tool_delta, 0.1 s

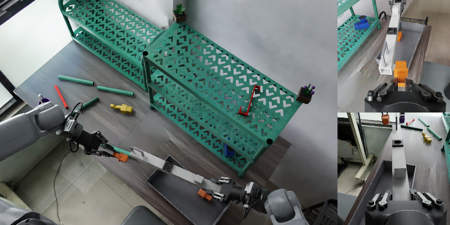R 138 1163 254, -69 64 33, 42 -1 91, 34. L -203 1121 360, 69 70 -21, -34 5 -94, 17. Camera 1320, 0 90 43, 100 0 0

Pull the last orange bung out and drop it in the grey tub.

R494503498495501506466 L524490509503495505483
